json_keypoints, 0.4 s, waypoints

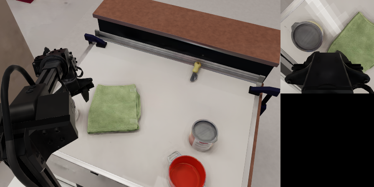R 261 160 93, 1 -1 -100, 77 -63 2, 31. Camera -4 -113 607, 54 20 -82, 35 -94 0
{"arm": {"points": [259.1, 161.3, 213.0, 241.0, 176.2, 92.6, 280.3, 144.1, 93.4]}}

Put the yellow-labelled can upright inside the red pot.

{"arm": {"points": [268.4, 189.8, 206.5, 249.3, 205.2, 86.3, 288.9, 173.7, 86.6]}}
